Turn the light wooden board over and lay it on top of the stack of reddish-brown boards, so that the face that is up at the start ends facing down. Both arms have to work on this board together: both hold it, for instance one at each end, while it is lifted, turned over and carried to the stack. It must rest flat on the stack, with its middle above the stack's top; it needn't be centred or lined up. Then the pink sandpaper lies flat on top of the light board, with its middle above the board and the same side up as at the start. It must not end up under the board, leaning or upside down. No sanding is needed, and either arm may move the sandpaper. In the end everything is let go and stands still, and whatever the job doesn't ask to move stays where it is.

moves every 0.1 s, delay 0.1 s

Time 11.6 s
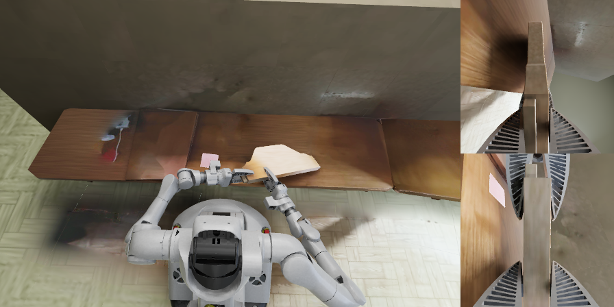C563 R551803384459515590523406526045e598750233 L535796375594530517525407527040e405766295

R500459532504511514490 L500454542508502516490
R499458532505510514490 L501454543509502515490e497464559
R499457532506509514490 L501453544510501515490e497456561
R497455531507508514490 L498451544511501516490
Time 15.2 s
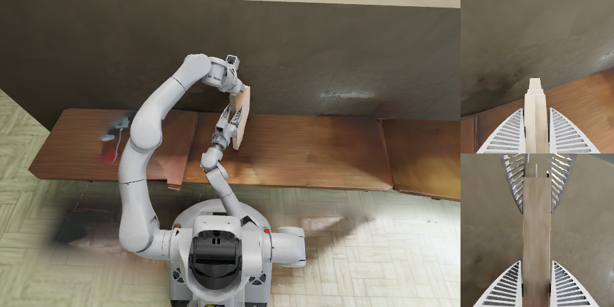C563 R513745444534498594593492465044e518768289 L512722448526582552593493464039e444652341

R496495501 L495497505
R496495500 L496497505
R496495500 L496497505
R496495500 L496497505
R496495500 L496497505
R496495500 L496497505
R497495500 L496497505
R498496500 L497497504
R497496500 L497497504
R497497500 L497498504
R497498500 L497500504
R498499500 L497501504
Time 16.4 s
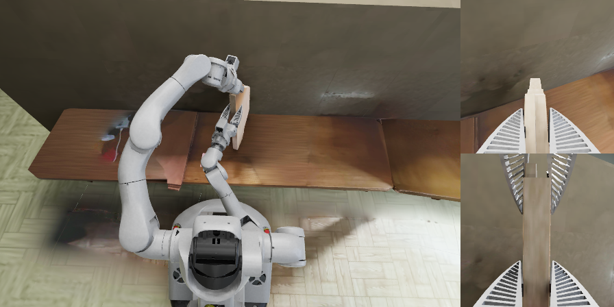C563 R512745444534497594593492465044e518768289 L512722449526581552593493465038e443651341

R498500500 L497502504
R497501500 L497502504
R497501500 L497503504
R498501500 L498503503
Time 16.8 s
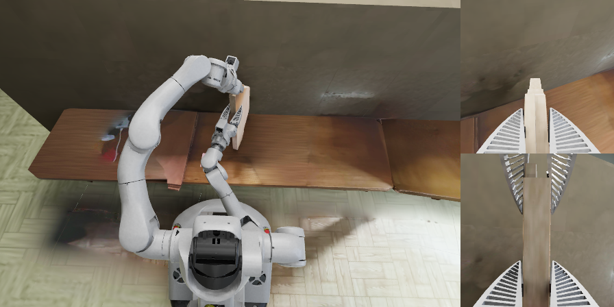C563 R512746444534497594594492466044e519768289 L512722449526581552593493465038e442652341

R498502500 L498503503
R498502500 L498503503e503500500
R498502500 L498503503e503500500
R499501499 L499501503
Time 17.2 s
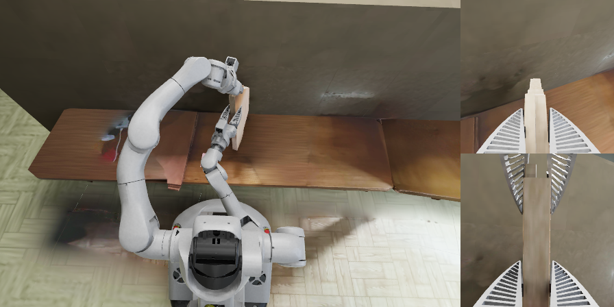C563 R512747444534497594594492466044e519768289 L512724449525581553593493465038e442652341

R499502499 L499503502
R500500500 L500500500
hold
hold
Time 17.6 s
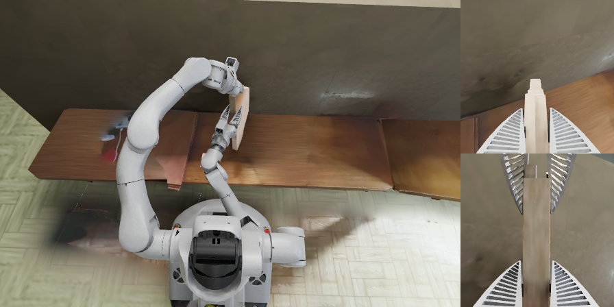C563 R512747444534497594594492466044e519768289 L512724449525581553594494465038e442651341

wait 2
L500501500500500500535
L500501500500500500535
L500501500500500500531
L498500501500500500507
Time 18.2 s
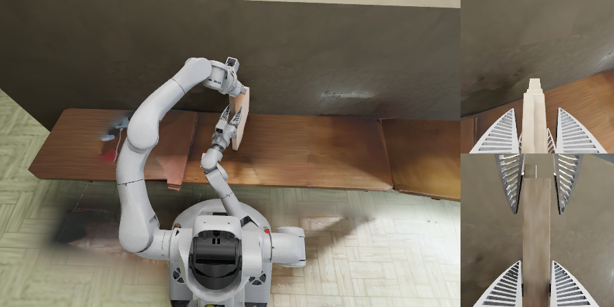C563 R512747444534497594594492466044e519768289 L512724449525581553593493465068e442651341

L498500502
L497500502
L497501502
L494490494
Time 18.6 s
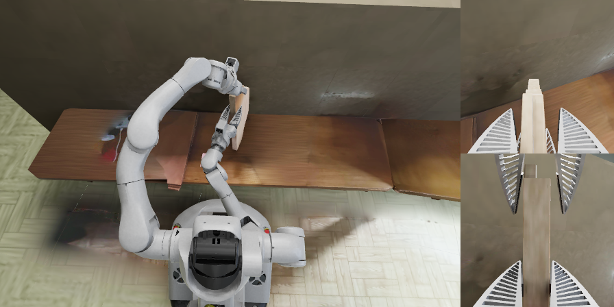C563 R512747444534497594594492466044e519768289 L512724449526581552593493465071e441651341

L491478487
L485463481
L480456477
L471466490506501499500
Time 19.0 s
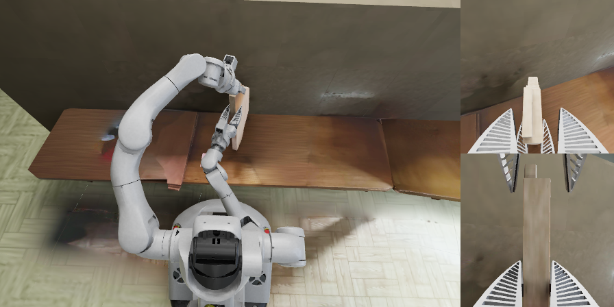C563 R512747444534497594594492466044e519768289 L510714442526581552593492465071e435647337

L464479505510501497500
L463488510509500495500
L467497515508501495500
L468506521508501495500
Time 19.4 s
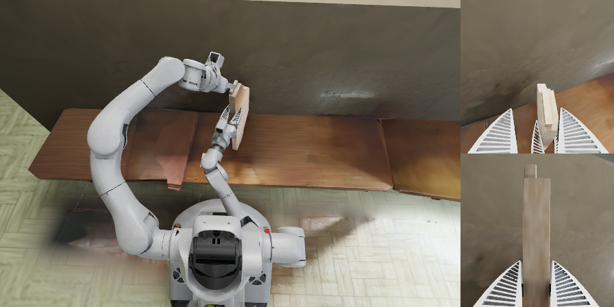C563 R512747444534497594594492466044e519768289 L498706442531574560592493461071e417645332

L468514522508501495500
L479510514505500497500
L481516510505500497500
L480522513507501496500
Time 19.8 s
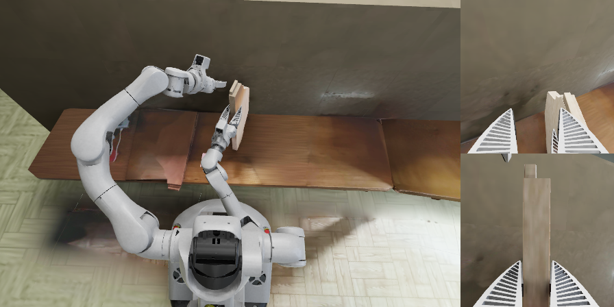C563 R512747444534497594594492466044e519768289 L489710449536566566591492458071e404653330

L475530514507500495500
L479534508507499496519
L483538502506499496519e470538493
L486539499506499496510e473539493
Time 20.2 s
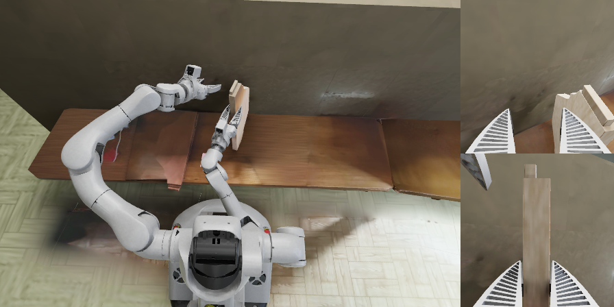C563 R512747444534497594594492466044e519768289 L482719453540556573590492456083e392663328

L488531500502499497500
L492530496502499498500
L493531496504499498500
L492540493504498498500
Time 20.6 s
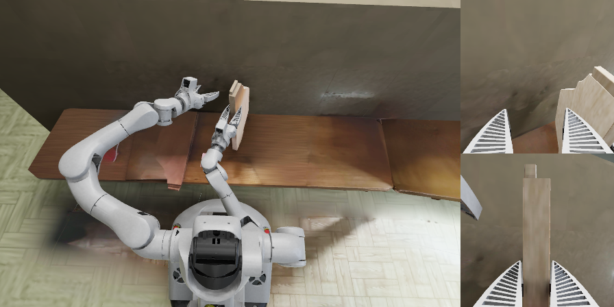C563 R512747444534497594594492466044e519768289 L479731452542550576589491456088e385673326

L493525496502499498500
L495526495502499498500
L495530494504498499500
L496540489503498499500
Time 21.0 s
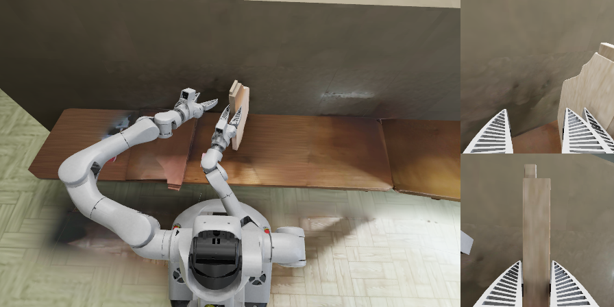C563 R512747444534497594594492466044e519768289 L477742450543545578590491456088e382681324

L496525494
L497525493501498499500e495520497
L497529492503498499500e495525497
L497545486502498498500
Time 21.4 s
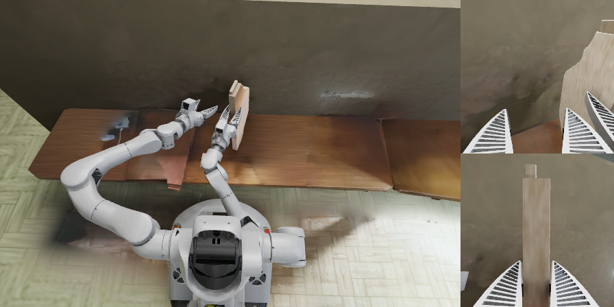C563 R512747444534497594594492466044e519768289 L477751447542541581590492457088e380688323

L497530491
L498526491501499499500
L498529490503498499500
L498538486502498499500
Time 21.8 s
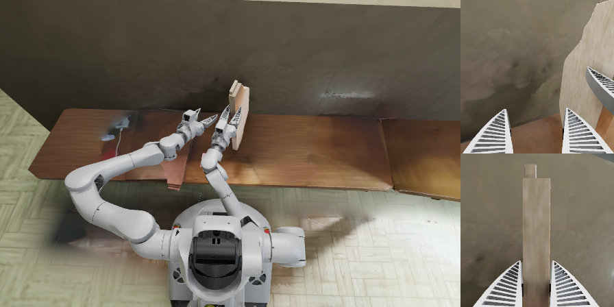C563 R512747444534497594594492466044e519768289 L477763443542538583590491458088e379696323

L500525491
L501525492501499499500
L500529491503498499500
L501539486502498499500
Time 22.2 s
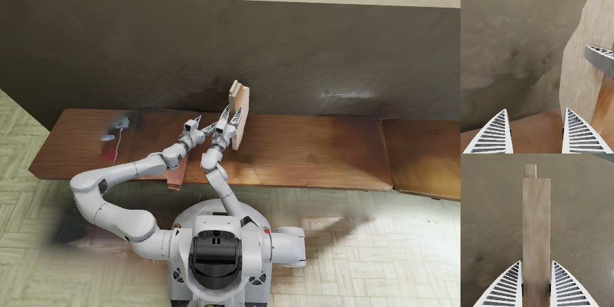C563 R512747444534497594594492466044e519768289 L477774439541534584591491459088e380703324

L501526491
L502525491501498500500
L503529490503498500500
L505539486502499499500e509535501
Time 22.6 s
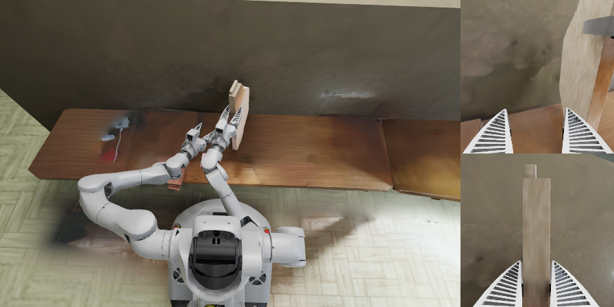C563 R512747444534497594594492466044e519768289 L478784435540532586592492461088e382711326

L502526491e505525498
L504530487500498499500
L507531488
L511537485502499499500
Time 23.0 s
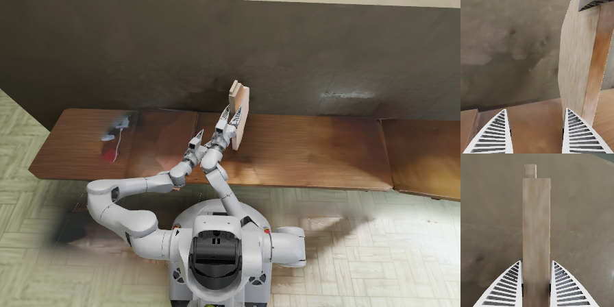C563 R512747444534497594594492466044e519768289 L480795431539529587592492462088e386721326

L506523490
L511523489
L515525490501499500500
L520531486502499499500e521534499
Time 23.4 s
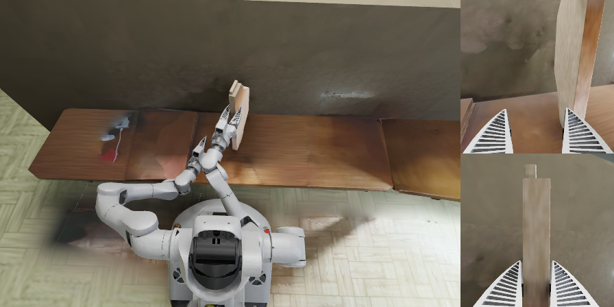C563 R512747444534497594594492466044e519768289 L484805427539527588592492462088e391730328

L513521490e513525496
L517520489
L524517491
L529517490
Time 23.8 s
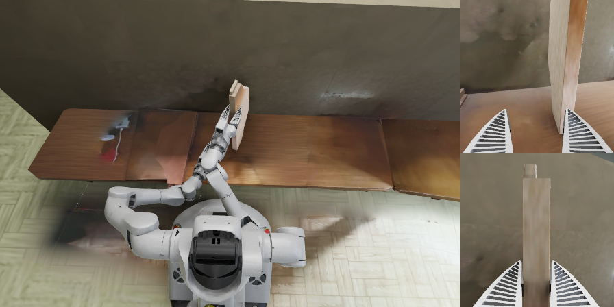C563 R512747444534497594594492466044e519768289 L491813424538525589592492463088e397739328

L520511493
L517509494e511516496
L516508496e511516494
L515514492
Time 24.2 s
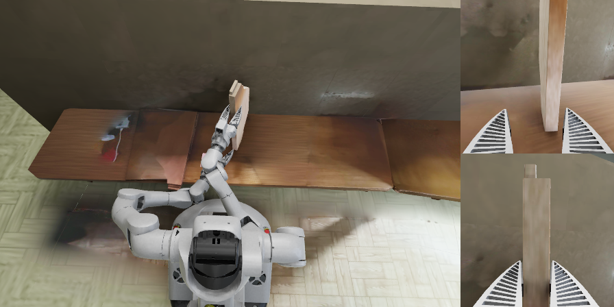C563 R512747444534497594594492466044e519768289 L500816422538524589592491463088e404745328

L512511493
L509507496
L507506497
L505504498
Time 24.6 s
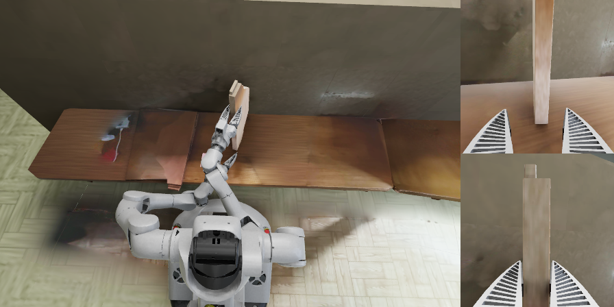C563 R512747444534497594594492466044e519768289 L505820419539525589592491463088e407749327

L504503499
L504503499e502508493
L504503498e502509492
L504509494
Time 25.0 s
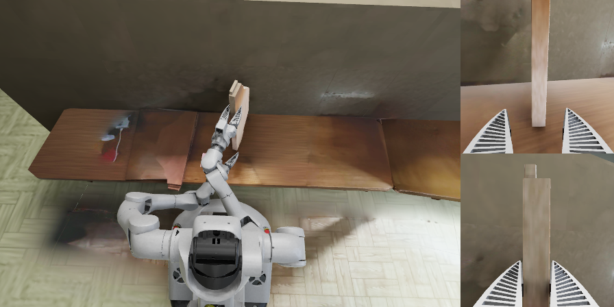C563 R512747444534497594594492466044e519768289 L507820420538524589592491463088e409750327

L503506496
L501502499
hold
hold
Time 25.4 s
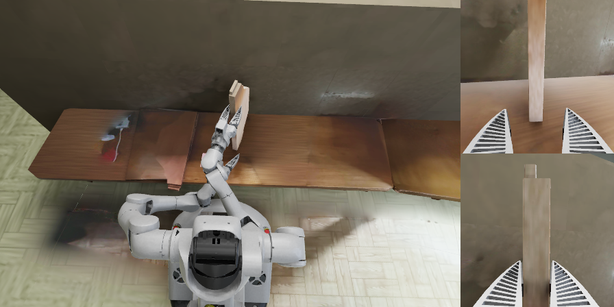C563 R512747444534497594594492466044e519768289 L508822419538525589592491463088e410752326

hold
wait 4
L504503509501499500500
L509505518502499499500
L514506525
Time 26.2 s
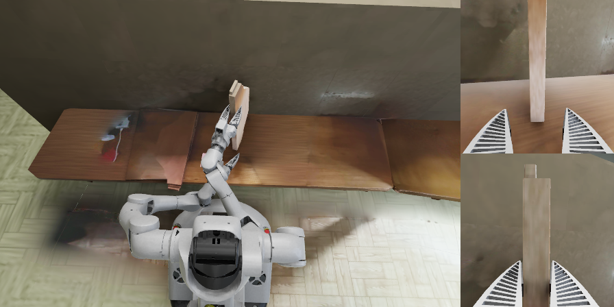C563 R512747444534497594594492466044e519768289 L508823421537524589593492463088e412753326

L514507530
L511504522
L511502524e519505502
L513505530e526506503
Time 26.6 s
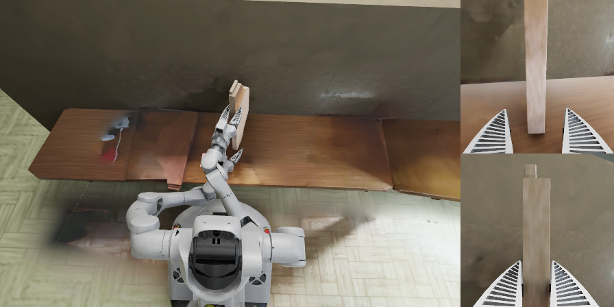C563 R512747444534497594594492466044e519768289 L513825431538523590593492463088e421755328

L510509518
L509507512
L507505516
L505502511500500500460
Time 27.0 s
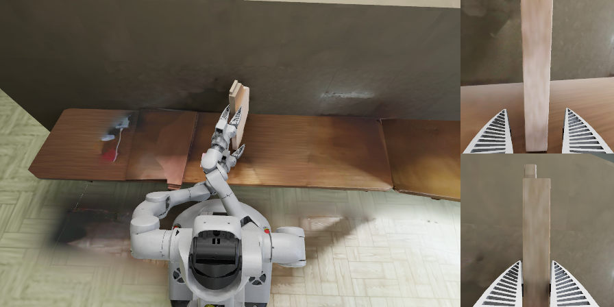C563 R512747444534497594594492466044e519768289 L517828439538523590593492463088e428756329

L503498504500500499460
L501497501500500499460
L500497501501500500460
L501497501501500500460
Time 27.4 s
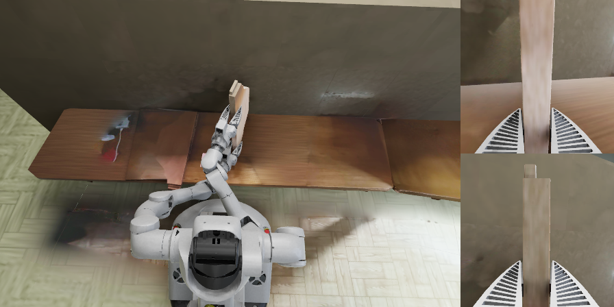C563 R512747444534497594594492466044e519768289 L518829441538524590593492463044e431756330

L501497501500500499460
L500497501500500499460
R499491500500499501490 L496488501501499501490
R498482501499497503490 L492479501502498502490
R495482501499495507490 L479477500504496504490
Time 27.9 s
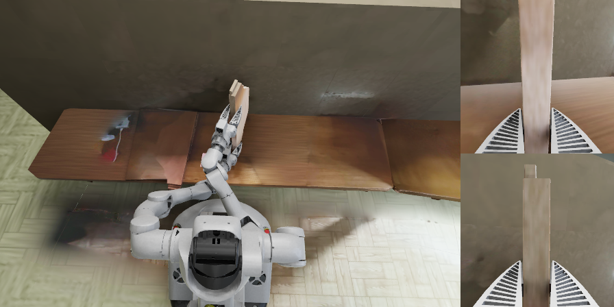C563 R512745444533498594594493467044e519768289 L517827441536524590593493464044e429755330

R493489502498494510490 L468482499505495507490
R492493502498494511490e501500504 L464486497506494508490
R496494501499497506490e505501505 L479489499504497504490e486502493
R496494501498497506490 L480488497504497504490e484503491
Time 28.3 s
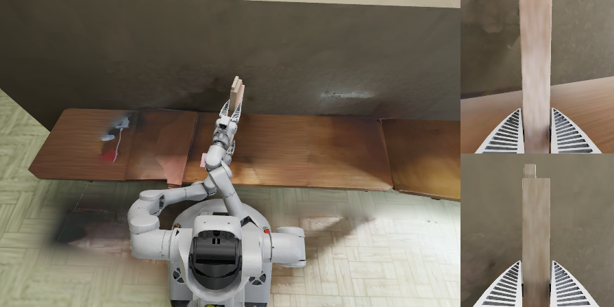C563 R509742445526504597596504474044e518768289 L505822440528522594596503471044e421753330

R493496501497495509490 L472488492505496506490
R491497502496494511490 L465487492505495508490
R494497501498496506490e504501506 L478490496503497505490
R494497500498496506490e505501508 L479488494503498505490e482501488
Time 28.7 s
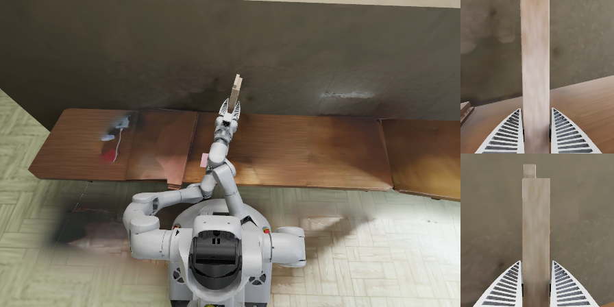C563 R507741446519510598597514479044e517767290 L495819437521519596596513476044e414753327

R493495501497496508490 L473483491504497507490e476501483
R491497501495495510490 L468484486504496508490
R494499501497496506490 L480489491503498505490
R493496501497496506490e503499509 L480486492503499505490
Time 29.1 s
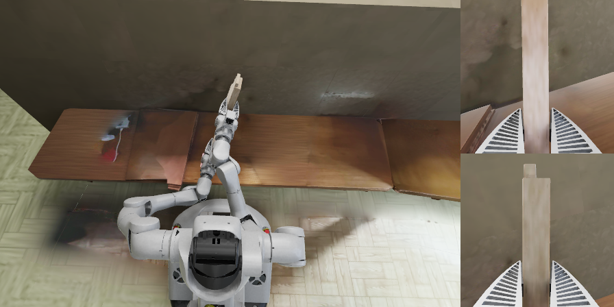C563 R505740446513516598596523484044e516766292 L485815433516517597595523480044e406753322

R492497501496496509490e501497512 L475482487503498507490e477499480
R491494501496495510490 L471478485504498508490e474499474
R494498500497497506490 L483488487502499504490
R492500500496497505490 L483488487502499505490
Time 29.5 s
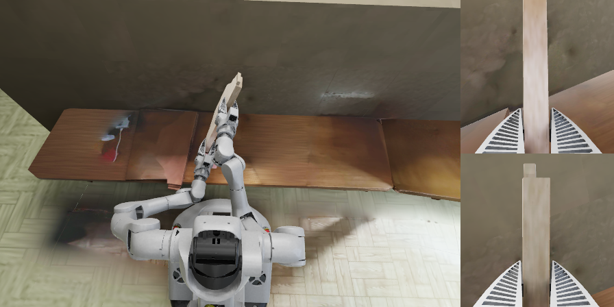C563 R503739446506522597593533487044e515764295 L475810429512515598593533483043e398752315

R490498500496496508490e496494509 L476481485504499507490
R489498499495495510490e497494511 L472478483504499509490e476494474
R492497500497497506490 L483484490502499505490e485501474
R490502498497496506490 L484489484502500505490
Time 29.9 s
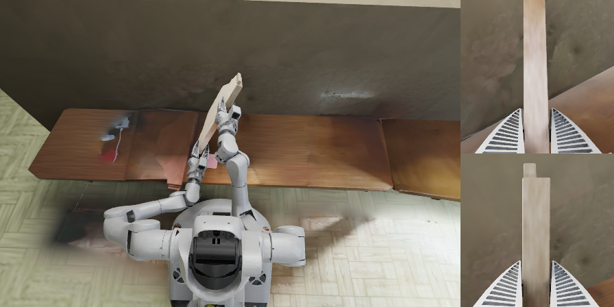C563 R500739446498528596590543489044e513762298 L466804424509513599589543486043e391749310

R489507497496495509490 L478488480502500508490
R485505497495495511490 L471482480503499510490
R489501498497497507490e503500506 L482487488503499506490e488496478
R488503497498496507490e506503503 L482489488503500506490e489498474
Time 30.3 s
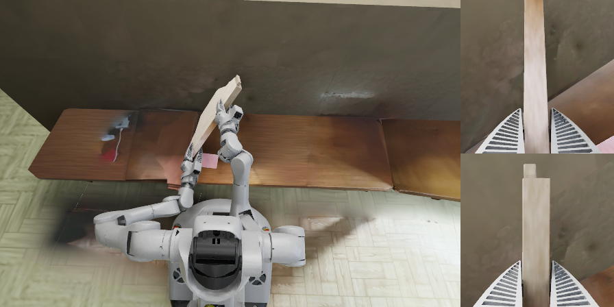C563 R497742445490532594585552491044e511760298 L458800417508511599584552488043e384745303

R485511495497495509490 L478492478502500508490
R484515494496494510490 L476492475501500510490
R480515492496494511490 L472490477502499511490
R479517491497494512490e511511493 L471491477503499512490e487486475
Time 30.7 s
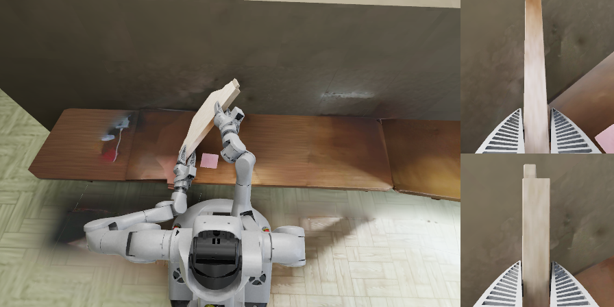C563 R492746443481535592578562493044e512761298 L449797410506510599578562489043e379741295

R481518491497494512490e516514493 L473493479503499511490e489489473
R482527490497494511490 L477504472500499510490
R480530488497493512490 L477504471501499511490
R481524489498494511490e518515486 L478500477502499511490
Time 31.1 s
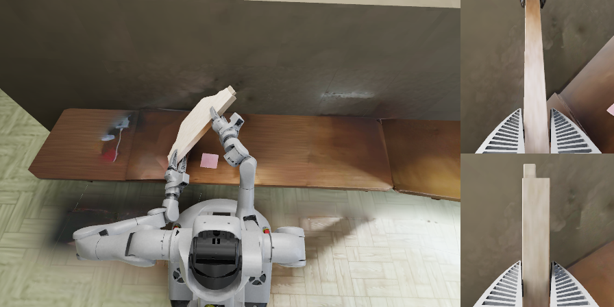C563 R484754440468534588567574496044e516765294 L438795401503507600567574493043e375736288

R481525489499494511490e524518485 L479503478501498511490e497498476
R480528488499494512490 L479506475501497511490
R480533486498494510490 L482513470499497510490
R480532486498493511490e523513484 L483511472500496510490
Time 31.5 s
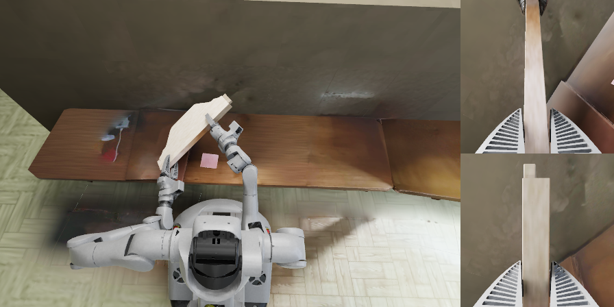C563 R477764436456529585555584500044e523771288 L428796393498505600554584496043e373735280

R480530486499493512490e526514486 L484509473501496511490e504510469
R480532485499493511490 L484512472500496510490
R480533484499493511490 L486512472498496510490
R481531485498493511490 L487509473499495510490
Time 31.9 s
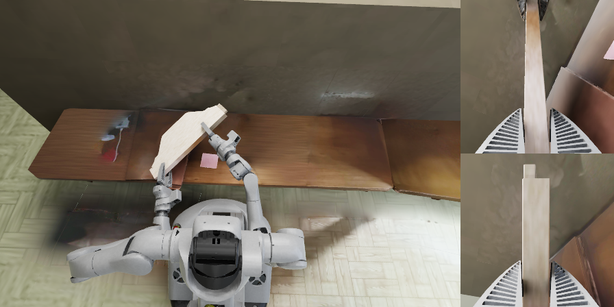C563 R470777431445522580541591503044e530774282 L421800383492504600540591499042e374738269

R481530485498493511490 L489507474499495510490e509512471
R488518491499496507490e512504498 L494504483500497506490
R488519491498496507490e512504500 L496506483499497506490
R486523489498494510490 L495505480499496508490
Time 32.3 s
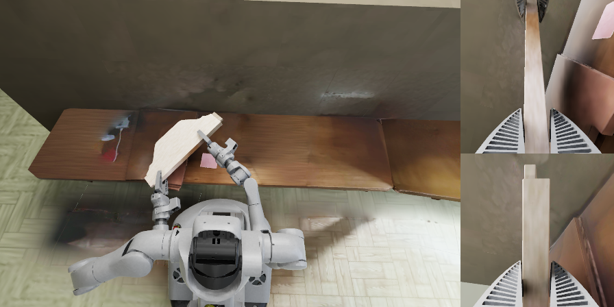C563 R465788427437517576530595503044e533776280 L417804375486505599529596499042e377741260

R482528487498492511490 L494506477499495510490e514512471
R488515492499495507490 L497502486500497506490e512509472
R488517491498495506490 L498506484499497504490
R485522489498494508490 L498507482498496507490
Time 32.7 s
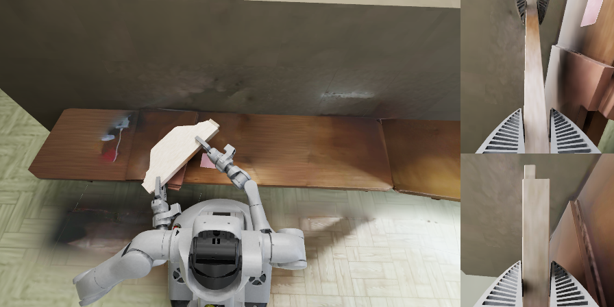C563 R460797423430511570518598502044e536776282 L415807367480505598518598498042e381745252

R484529488497493509490 L498510479498496508490e519513476
R489515493498495506490 L499504489500497505490e517509476
R491517494499496504490 L500512491500498502490
R493519496500497504490 L500515494500498503490
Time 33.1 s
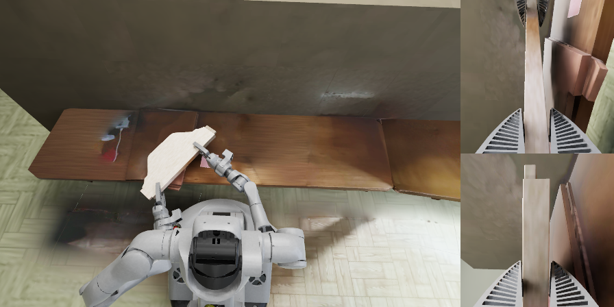C563 R456808419425507565510600500044e537776286 L414811361476506597509599496042e387749245

R494521497499498503490 L501516495e518512487
R494514499500498503490 L501511498501499502490e519510484
R494510498 L502510496
R496508500 L503509499
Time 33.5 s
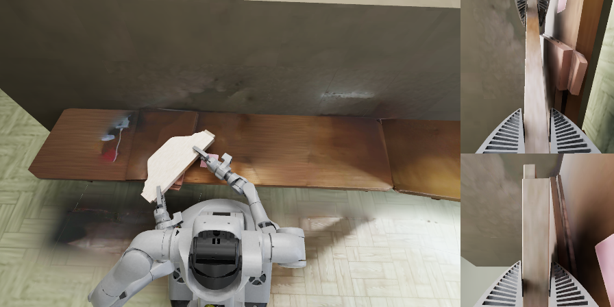C563 R454817418423506563506600498043e538775291 L413818358473506596506600495042e393753241

R498504502 L503506502
R498503502 L503504503e513505489
R498501502 L502503502e515504486
R496502500 L502504499
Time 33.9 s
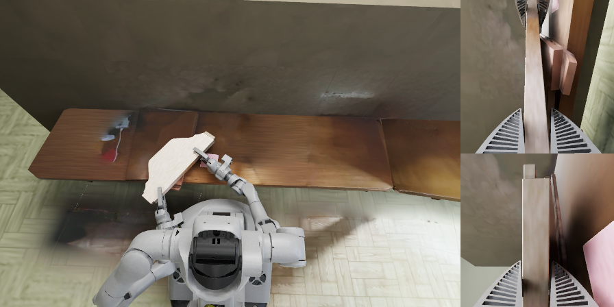C563 R454821418423505563506600499043e537774294 L413822359473506596506600495042e396755239

R497502500 L503504500
R498503500 L503504501
R498504500 L503505501e511503492
R498504500 L503504501e512503490
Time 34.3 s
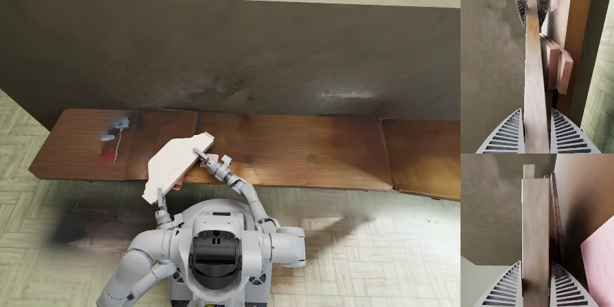C563 R454822418423504563505600499043e537774295 L413823359473505596505600496042e399756237

R498503499 L503504499
R498502499 L503502499
R497502499 L502501500
R497502499 L502501500
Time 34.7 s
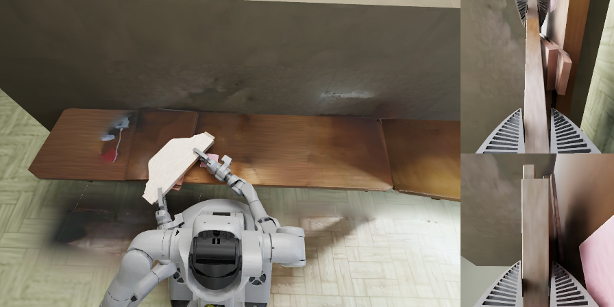C563 R454822418423504563505600500043e537774296 L414824359473505596506600497042e401757235

R498502499 L502501500
R498502499 L502501500
R498502499 L502501500
R498502499
R498503499500499500517 L501503500499500500531
R498505498500499500517 L501505500499500500531
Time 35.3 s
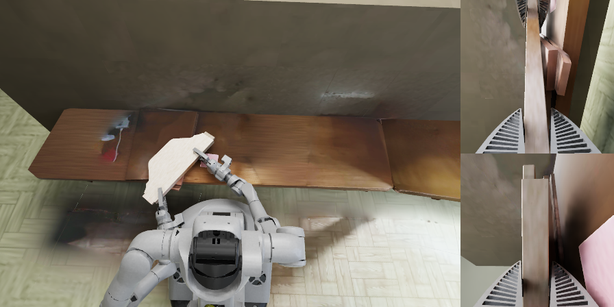C563 R454822418423504563505600500043e537773296 L414824359473505596506600496042e401757235

R498505499499500499516 L500505500500500500529
L499501501501500500506e507502496
Le507502495
hold
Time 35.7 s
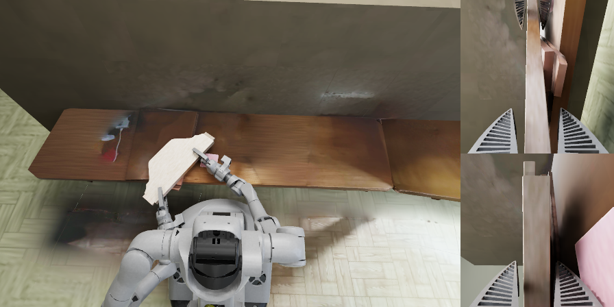C563 R453824418422505563505600499058e537773297 L414825359474506596506600496070e402758235

hold
hold
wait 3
R511499491 L502500492
R522498483 L504499484
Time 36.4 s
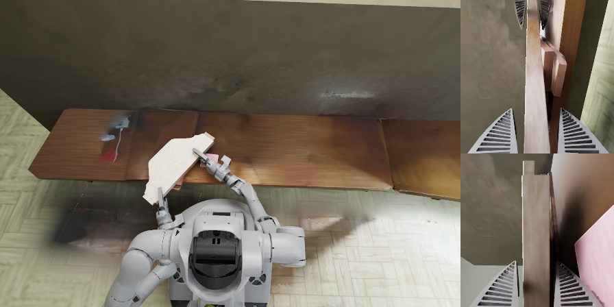C563 R454823418422505563506600499058e537774295 L414826358474506596506600496070e403757233

R529501475 L506499479
R530502473 L507499478e512494481
R529502473 L507498479e514493480
R519503481 L504502484
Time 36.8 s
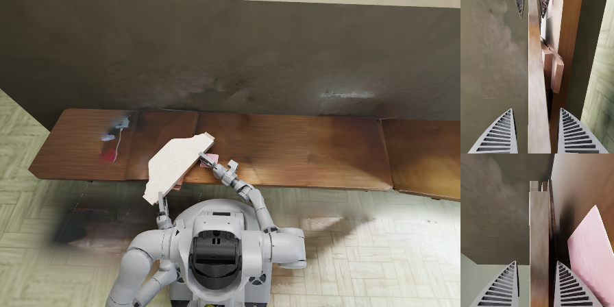C563 R465822410423504563505600499058e544777285 L416825351474505596506600496070e405755229

R511492489502496496500 L506500480
R508479495505493493500 L508497473
R508481499508491490500 L510499467e516489478
R506491500509490488500 L510499466e519488476
